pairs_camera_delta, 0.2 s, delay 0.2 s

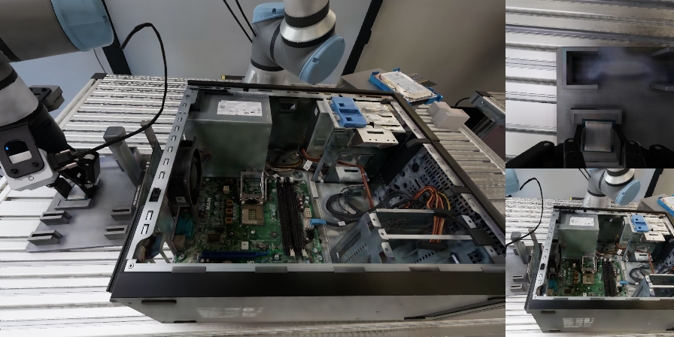R -330 40 414, -7 65 76, 99 -3 11, 37. Camera 385, 7 -65 -75

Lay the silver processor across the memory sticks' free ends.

position x=+3 y=-28 z=-33 grip=-37
